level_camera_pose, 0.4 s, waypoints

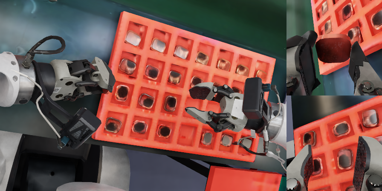R 352 559 -68, -87 42 25, 41 34 84, 39. L 170 580 -29, 94 34 -6, -30 75 -59, 29. Camera 709, 40 91 -9, 92 -40 0
R588640233413542525541534584039 L543645243594534494470575441029

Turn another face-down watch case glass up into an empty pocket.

R572640238407514534537546581039 L554642244598506480485586450017
